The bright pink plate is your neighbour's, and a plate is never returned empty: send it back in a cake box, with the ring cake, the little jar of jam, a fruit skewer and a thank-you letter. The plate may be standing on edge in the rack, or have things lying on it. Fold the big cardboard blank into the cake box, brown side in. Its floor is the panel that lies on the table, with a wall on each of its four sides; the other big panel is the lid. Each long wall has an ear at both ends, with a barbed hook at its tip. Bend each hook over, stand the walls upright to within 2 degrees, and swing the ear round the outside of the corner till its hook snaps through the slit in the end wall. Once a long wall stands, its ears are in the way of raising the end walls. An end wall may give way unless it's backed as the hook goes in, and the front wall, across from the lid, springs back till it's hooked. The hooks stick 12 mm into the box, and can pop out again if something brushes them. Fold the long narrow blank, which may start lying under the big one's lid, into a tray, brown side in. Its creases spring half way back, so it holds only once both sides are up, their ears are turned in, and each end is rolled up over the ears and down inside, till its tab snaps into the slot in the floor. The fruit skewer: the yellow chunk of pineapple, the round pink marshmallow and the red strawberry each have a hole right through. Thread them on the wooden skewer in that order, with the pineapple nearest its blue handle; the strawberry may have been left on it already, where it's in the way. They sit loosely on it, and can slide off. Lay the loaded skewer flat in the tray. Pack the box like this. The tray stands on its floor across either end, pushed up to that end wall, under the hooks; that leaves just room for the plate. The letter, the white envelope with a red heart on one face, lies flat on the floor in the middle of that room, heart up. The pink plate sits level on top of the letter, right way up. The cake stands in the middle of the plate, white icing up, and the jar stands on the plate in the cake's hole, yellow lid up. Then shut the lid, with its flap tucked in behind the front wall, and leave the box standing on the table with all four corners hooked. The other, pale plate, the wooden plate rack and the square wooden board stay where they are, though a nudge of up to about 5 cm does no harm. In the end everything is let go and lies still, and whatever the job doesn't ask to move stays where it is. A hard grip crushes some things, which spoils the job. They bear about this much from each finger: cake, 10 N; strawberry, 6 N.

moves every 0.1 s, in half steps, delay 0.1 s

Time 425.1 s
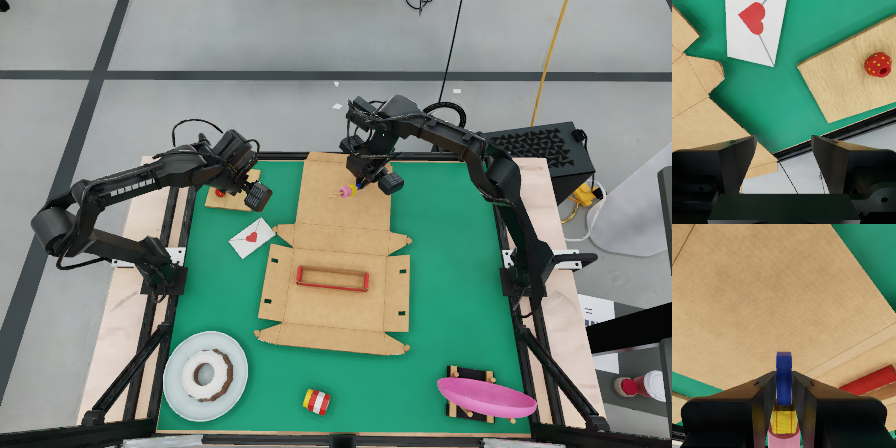C566 R513727378468591473563499422011 L441723376527592530420504560055

L485506507495498504507
L479508507494496505507
L472510510492496506505
L474510510492496506500
L474510510492496508500
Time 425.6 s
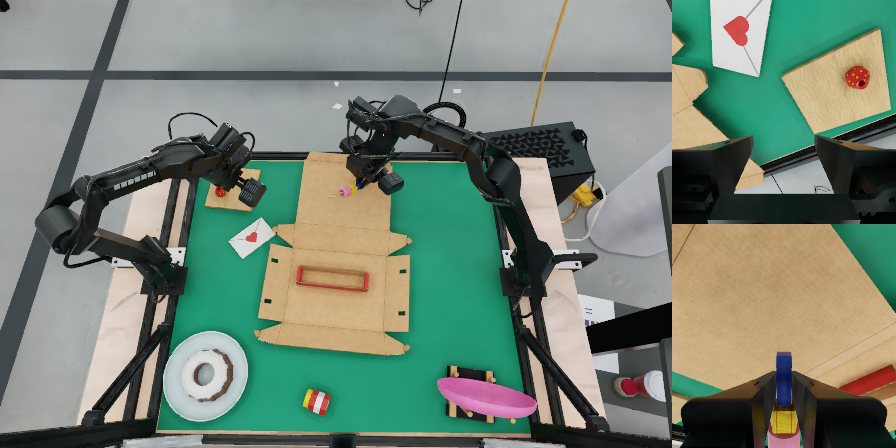C566 R513727378468591473563499422011 L436725378522594525418504558063

L474510511492496508500
L474512510490496507500
L484506507493498503500
L483506506495498504500
L479508507494498505500
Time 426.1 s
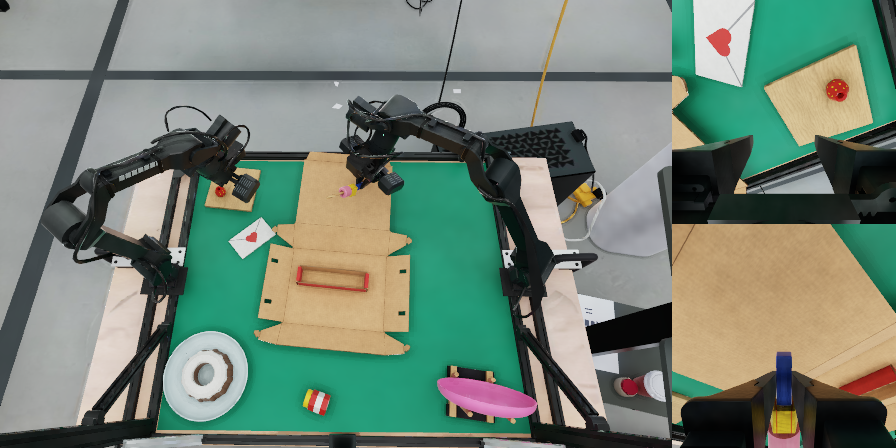C566 R513727378468591473563499422011 L431727380517597520417503555063

L474510510492496506500
L474510510492496506500
L474510510492496508500
L474508511491496509500
L473508512491496509500
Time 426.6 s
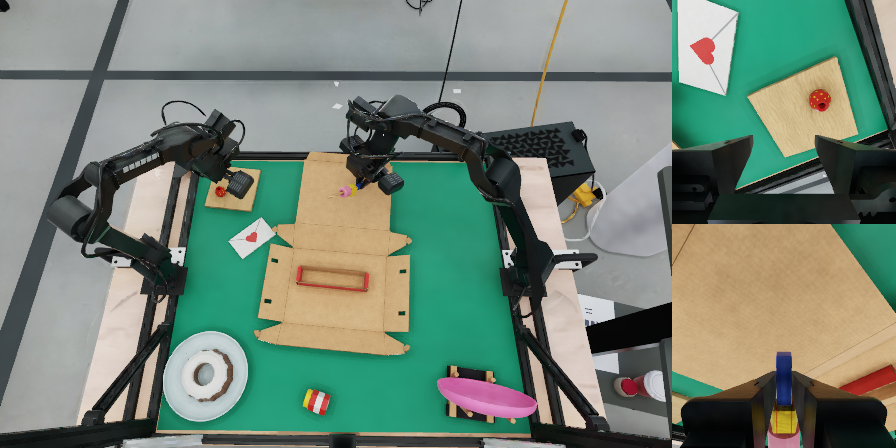C566 R513727378468591473563499422011 L424730383510599513415502552063

L483506506495498504500
L485508505495498502507
L482510508494498505507
L478510510494498505500
L483510506494498505500
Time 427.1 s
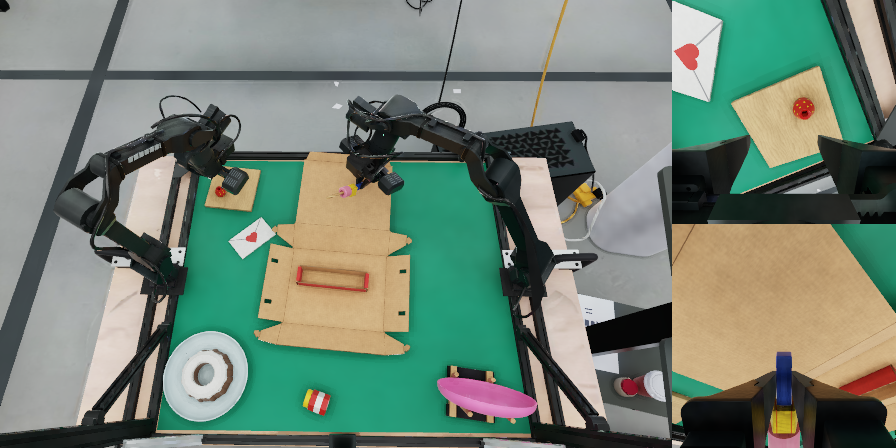C566 R513727378468591473563499422011 L419732385506600508414501550069

L483510506495496504500
L485508507495496504500
L485506507495498504500
L489506505495500504500
L488506503
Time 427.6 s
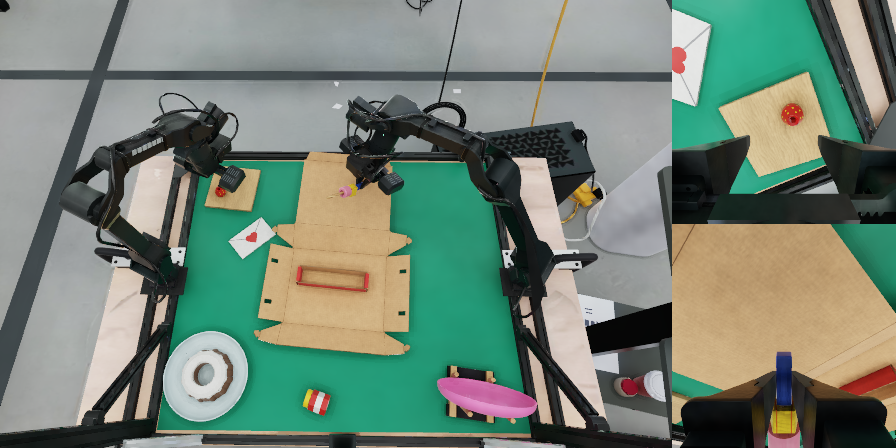C566 R513727378468591473563499422011 L416734386502600503412500548069

L490506502497498503500
L491504504
L491504504496498502500
L495502502
L498504501
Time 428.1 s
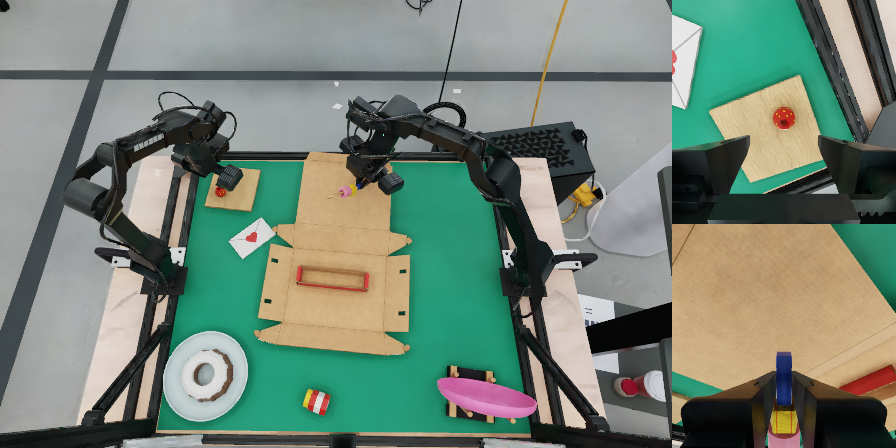C566 R513727378468591473563499422011 L414735387500600501412500547069

L500508500
L498510501
L497510499
L497510499499500503500
L497510499
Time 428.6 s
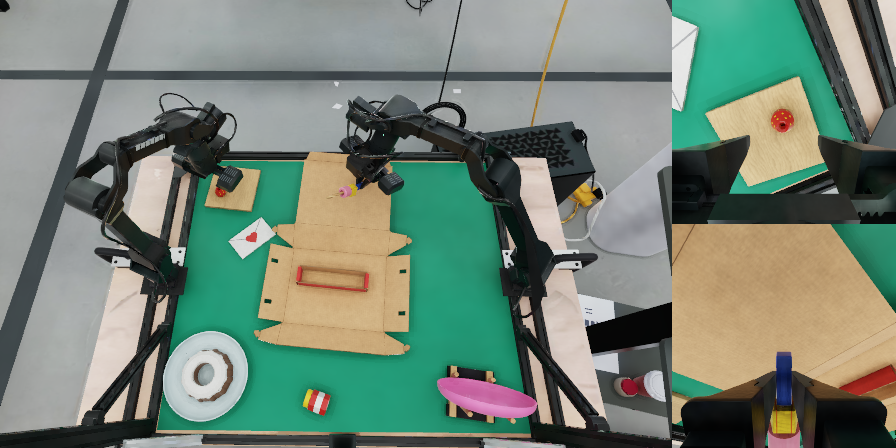C566 R513727378468591473563499422011 L413737387500600501412500547069

L498508501
L498510501
L498508501498498501500
L498504501
hold
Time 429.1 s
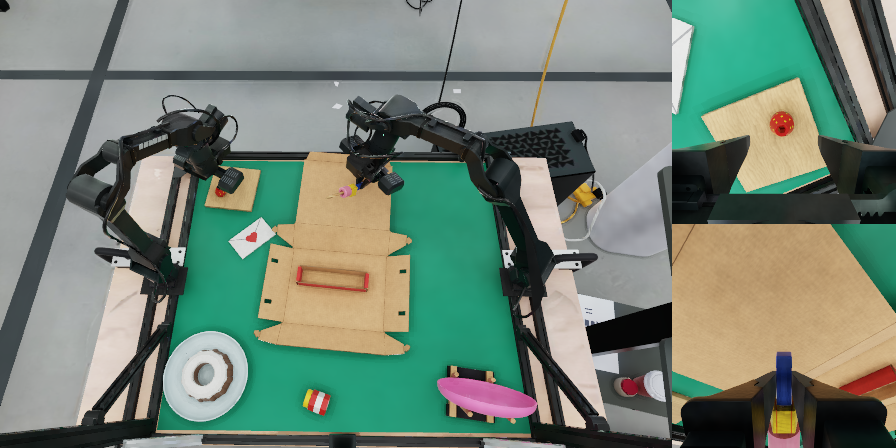C566 R513727378468591473563499422011 L413739387499600500412499547069

hold
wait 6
L500512500
L500524500
L500532500
L500530500
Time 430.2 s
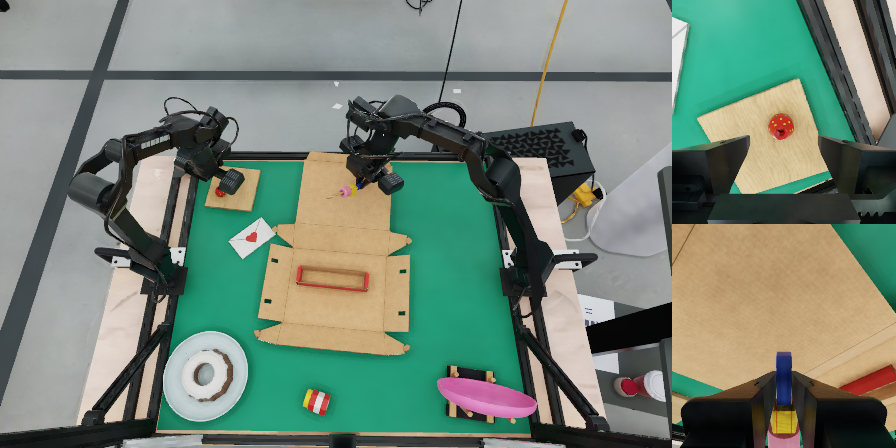C566 R513727378468591473563499422011 L413742387499600500412499547069

L499526498
L500520500
L500518500
L499516498
L499516498
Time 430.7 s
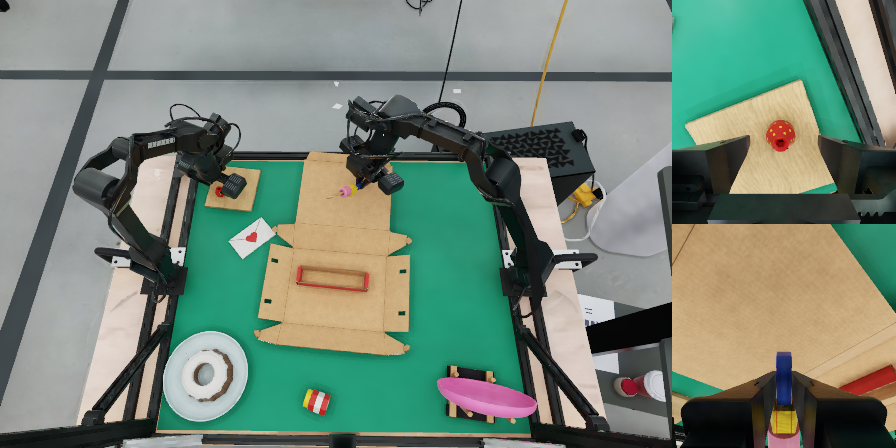C566 R513727378468591473563499422011 L413748387499600500412499547069

L500510500500500500472
L500504500500500500472
L499500498500500500482
hold
hold
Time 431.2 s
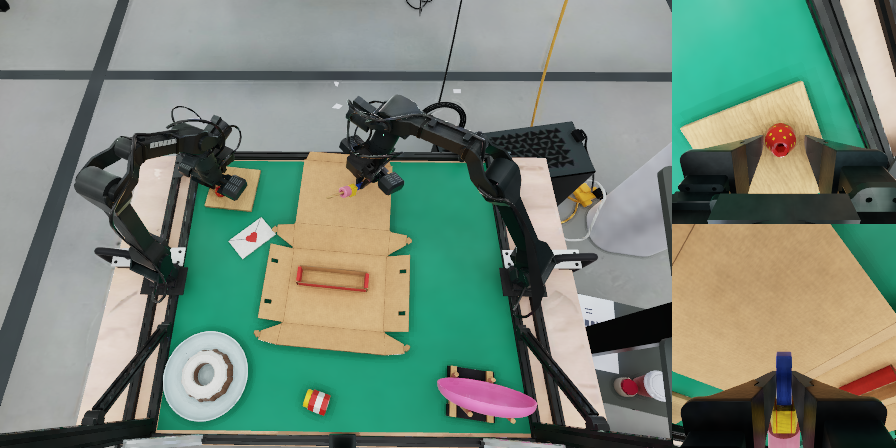C566 R513727378468591473563499422011 L413749387499600500412499547041

hold
hold
L500500500500500500488
L502500499500500500488
L500500500500500500492
hold
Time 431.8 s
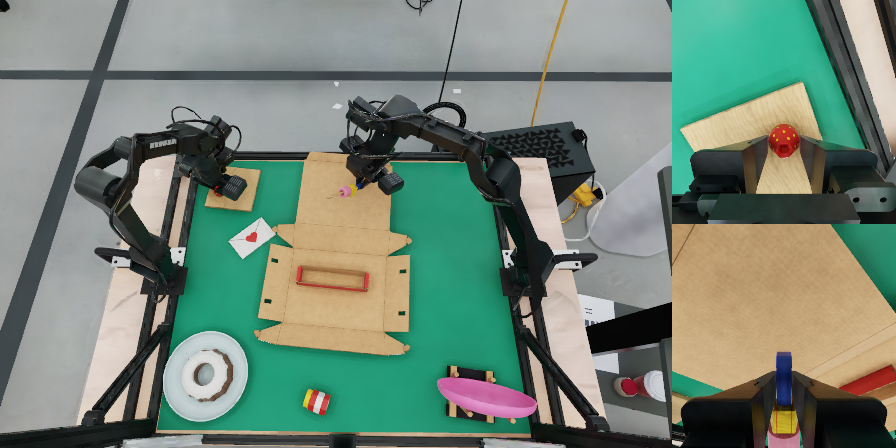C566 R513727378468591473563499422011 L413749387499600500412499547030

hold
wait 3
L505470498503502497500
L509440496506504495500
L540430487516506486500
L565438473522510481500
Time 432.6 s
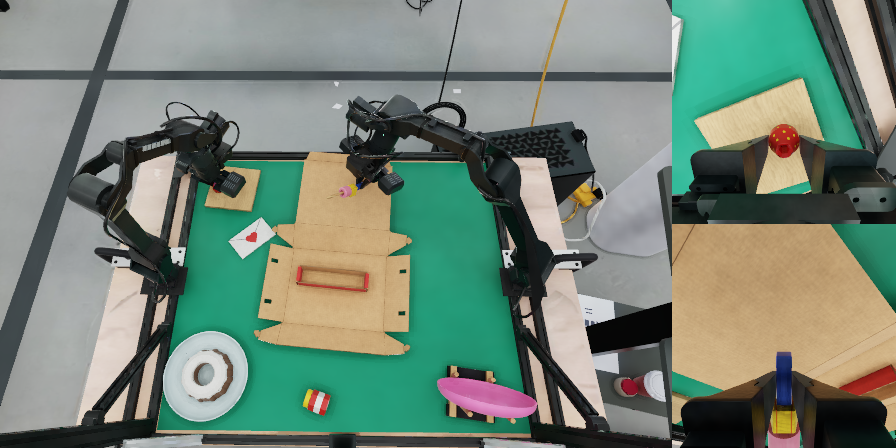C566 R513727378468591473563499422011 L416740386502600505413500549030

L557462475519508483500
L535478485513506490500
L524486489510504493500
L526486490508504494500
L525486491508502492500
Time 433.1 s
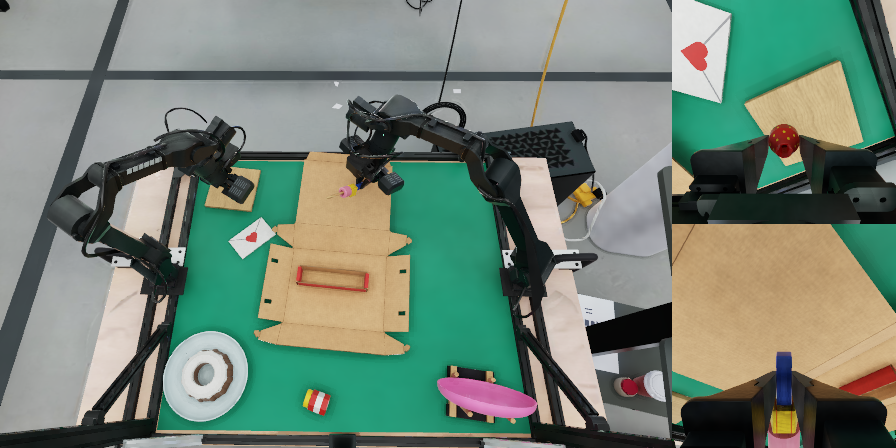C566 R513727378468591473563499422011 L426734381514598516416503554030

L524486489508502492500
L526486489508504492500
L519490494506504495500
L519490494506502495500
L520490491508502494500
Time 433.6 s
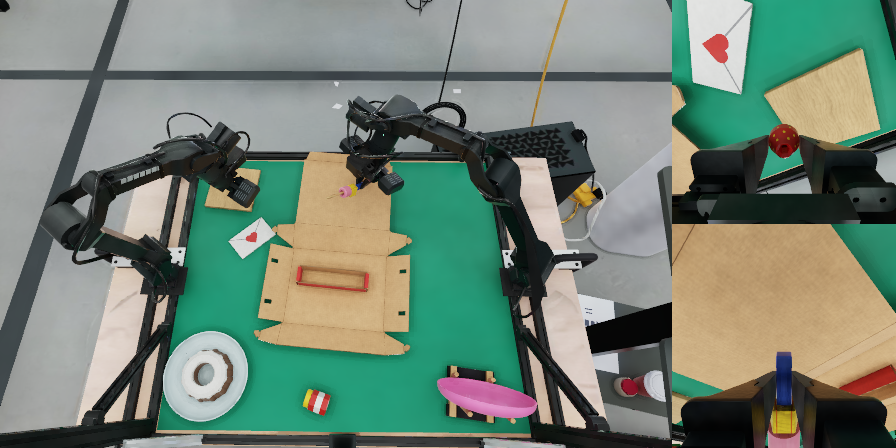C566 R513727378468591473563499422011 L431731379519596521418504556030

L526486489508504494500
L526486489508504494500
L526484490508504492500
L525486491508502492500
L524486489508502494500
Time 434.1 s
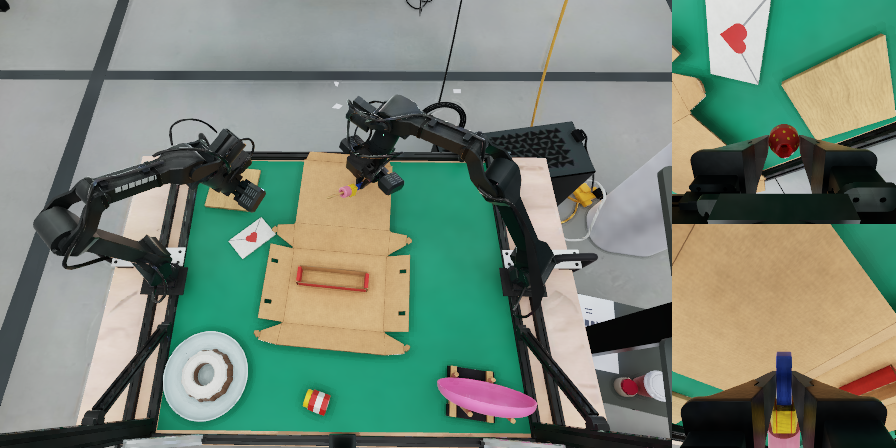C566 R513727378468591473563499422011 L438728376525593527420505559030

L518490492506502495500
L518488492506504495500
L520488491508504494500
L526486489508504492500
L526486489508502492500
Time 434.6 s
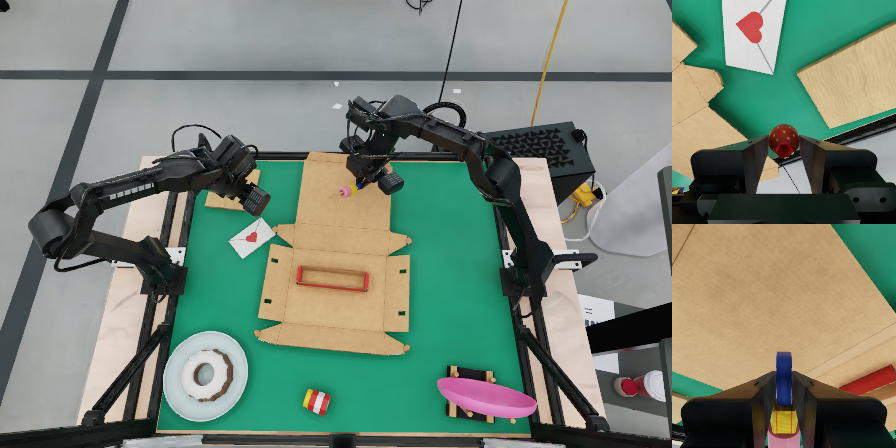C566 R513727378468591473563499422011 L443725374531590532422505562030

L526486489508502492500
L524488489508502494500
L524486489508504494500
L518490492506502495500
L518490492506502495500
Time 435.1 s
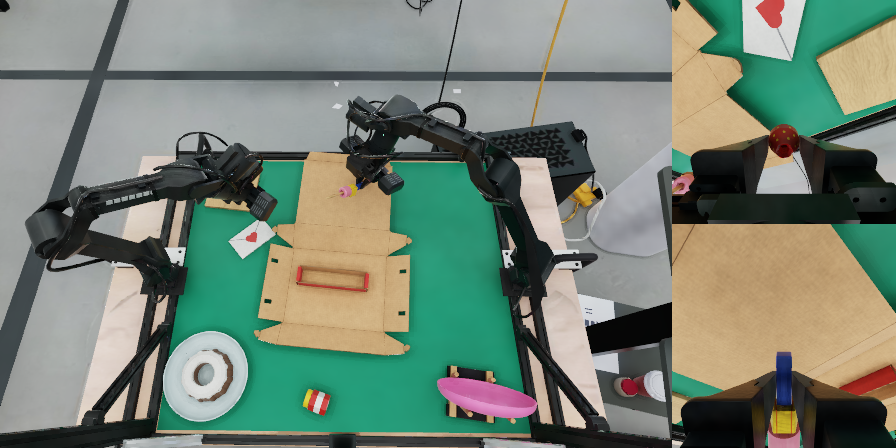C566 R513727378468591473563499422011 L449722371536586537424505565030

L523488492508504492500
L526486489508504492500
L524484489508502492500
L524484489508502494500
L526484490510504493500
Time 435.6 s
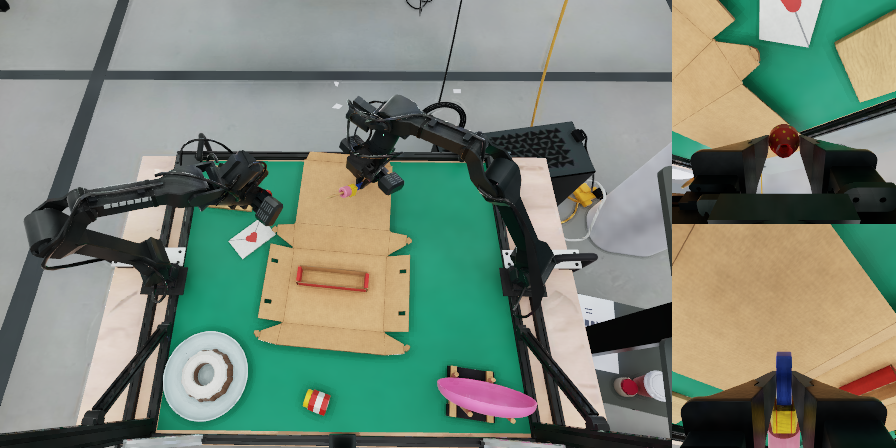C566 R513727378468591473563499422011 L455719368542581541426505567030

L526484489509504491500
L518490492506502493500
L518490492505502496500
L523488492506502495500
L526486489508504494500
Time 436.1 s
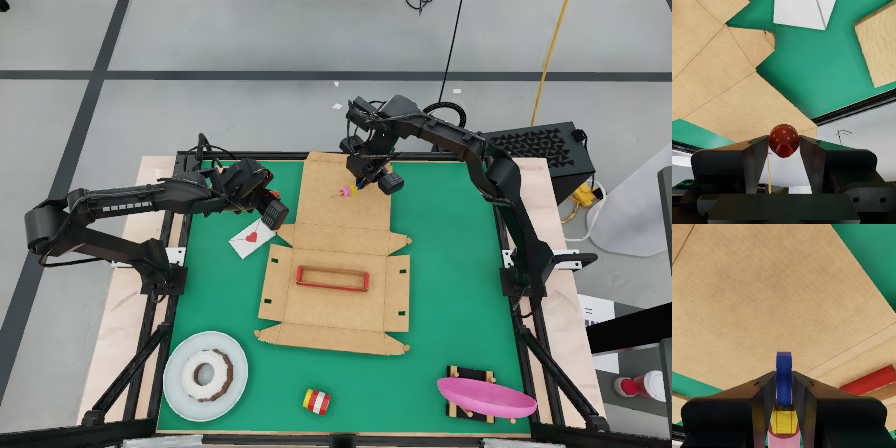C566 R513727378468591473563499422011 L460716366547576545428504569030

L526486489508504492500
L526486489508504492500
L526486489508504494500
L524486489508502494500
L518488492506502495500
